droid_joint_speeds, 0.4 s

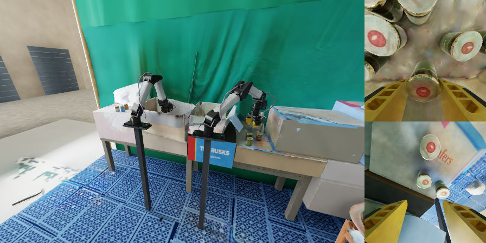R joints -41 149 126 -72 0 17, 361 -581 304, -6 6 -100, -85 -53 2, 64. L joints -17 125 53 -12 0 -17, 315 180 212, 10 -3 -100, 0 -100 3, 49. Camera -818 -370 767, 88 30 -38, 32 -95 0

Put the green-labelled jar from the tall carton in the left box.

[-0.01, 0.05, -0.03, 0.07, 0.00, 0.02, 0.31, 0.00, 0.10, 0.00, 0.11, 0.00, -0.01, 0.61]
